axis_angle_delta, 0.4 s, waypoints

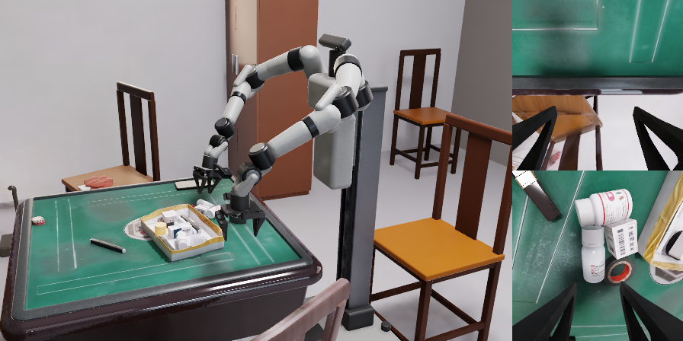R 459 -118 75, 24 13 -96, 85 45 27, 50. L 474 376 128, 0 0 -100, -100 0 0, 89. Camera 890 1712 840, -31 -89 -34, -94 33 0

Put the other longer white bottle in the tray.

right position: 0.5 0.1 -4.9; rotation: -0.12 0.04 0.99 0.6; gripper: 4.6
left position: 0.0 0.0 0.0; gripper: 9.0
